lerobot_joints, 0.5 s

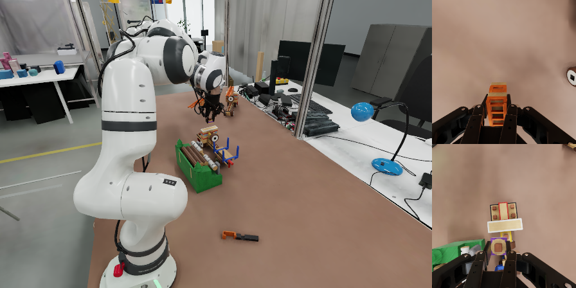R joints 64 23 -13 -99 19 131 -51, 398 48 215, -2 23 -97, 100 5 -1, 30. L joints -8 25 21 -110 -18 119 -19, 545 626 104, -19 -18 -96, 68 -73 0, 32. Camera 53 -936 716, 30 79 -53, 93 -36 0
{"right_j1.pos": 64.2, "right_j2.pos": 22.7, "right_j3.pos": -13.3, "right_j4.pos": -99.1, "right_j5.pos": 18.9, "right_j6.pos": 130.7, "right_j7.pos": -51.2, "right_grip.pos": 35, "left_j1.pos": -7.6, "left_j2.pos": 24.6, "left_j3.pos": 21.5, "left_j4.pos": -110.3, "left_j5.pos": -18.0, "left_j6.pos": 118.7, "left_j7.pos": -18.7, "left_grip.pos": 37}

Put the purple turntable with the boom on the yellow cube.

{"right_j1.pos": 61.5, "right_j2.pos": 26.0, "right_j3.pos": -11.3, "right_j4.pos": -97.6, "right_j5.pos": 22.4, "right_j6.pos": 133.1, "right_j7.pos": -58.3, "right_grip.pos": 0, "left_j1.pos": -7.6, "left_j2.pos": 24.6, "left_j3.pos": 21.5, "left_j4.pos": -110.3, "left_j5.pos": -18.0, "left_j6.pos": 118.7, "left_j7.pos": -18.7, "left_grip.pos": 0}
